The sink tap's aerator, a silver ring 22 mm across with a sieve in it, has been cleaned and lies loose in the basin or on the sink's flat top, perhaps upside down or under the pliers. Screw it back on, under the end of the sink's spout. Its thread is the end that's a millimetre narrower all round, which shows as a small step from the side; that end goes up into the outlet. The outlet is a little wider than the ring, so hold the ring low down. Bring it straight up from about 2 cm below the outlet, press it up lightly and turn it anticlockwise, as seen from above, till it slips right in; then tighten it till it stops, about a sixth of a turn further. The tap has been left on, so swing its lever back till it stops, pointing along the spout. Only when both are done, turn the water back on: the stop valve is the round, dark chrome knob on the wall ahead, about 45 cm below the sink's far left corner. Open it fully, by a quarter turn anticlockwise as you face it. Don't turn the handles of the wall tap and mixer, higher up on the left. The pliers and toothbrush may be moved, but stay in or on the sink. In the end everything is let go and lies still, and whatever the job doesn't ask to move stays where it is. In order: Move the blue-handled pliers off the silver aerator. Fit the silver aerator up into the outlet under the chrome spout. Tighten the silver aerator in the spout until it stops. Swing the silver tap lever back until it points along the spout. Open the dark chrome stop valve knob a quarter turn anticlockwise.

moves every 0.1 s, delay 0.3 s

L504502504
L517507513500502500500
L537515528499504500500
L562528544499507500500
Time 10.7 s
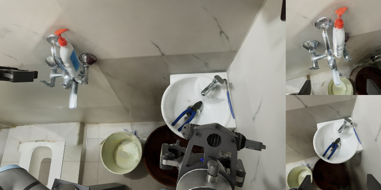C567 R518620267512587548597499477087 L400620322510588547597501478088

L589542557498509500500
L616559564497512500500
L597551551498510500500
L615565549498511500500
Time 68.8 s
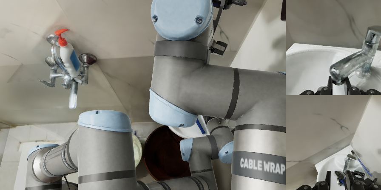C567 R526619334525587543587500450028 L544722338488549586599500514021

hold
L498496500
L495492499
L493488498
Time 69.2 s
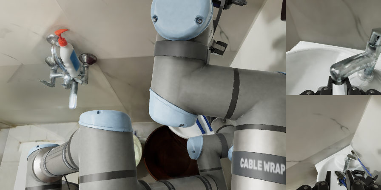C567 R526619334525587543587500450028 L544722338481550585598500522021

L493488499
L494488500
L492484500
L492484500
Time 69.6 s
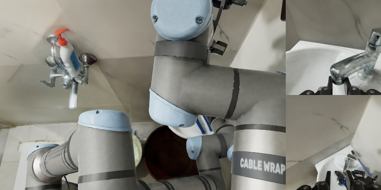C567 R526619334525587543587500450028 L544722337482550585598499521021

L490479500
L491479500
L491480501
L492479502
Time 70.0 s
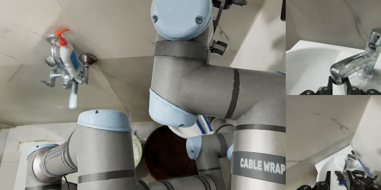C567 R526619334525587543587500450028 L544721337482551584598499521021

L490475501
L490475501
L489475501503501501490
L490475501503501502490
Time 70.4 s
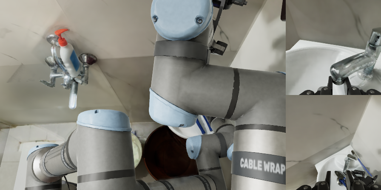C567 R526619334525587543587500450028 L544721337482552584598499521021

L489475501503501502490
L489475502503501502490
L489475501503501502490
L489475501503501502490
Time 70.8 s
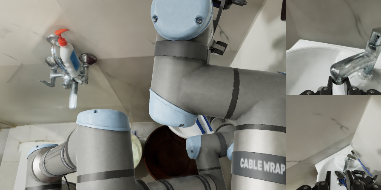C567 R526619334525587543587500450028 L544721337483552584598499521021

L489475502504501502490
L489475502504500502490
L489477502504501502490
L500500500500500500490
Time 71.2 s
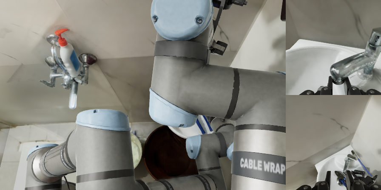C567 R526619334525587543587500450028 L544721337483553583598499521021

hold
L501500501
L501495501
L501490501
L500490500
L500485500
L500485501
L500480501
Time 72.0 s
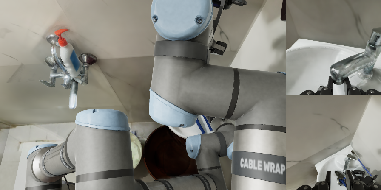C567 R526619334525587543587500450028 L544721337483553583598498521021

L500475501
L501475502
L501470502
L501465502
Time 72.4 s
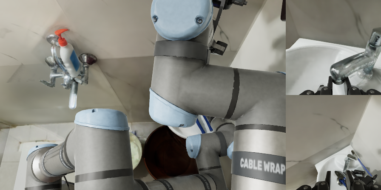C567 R526619334525587543587500450028 L544721337483554582598498521021

L502466503
L502465503
L502466503
L502466503503501500490
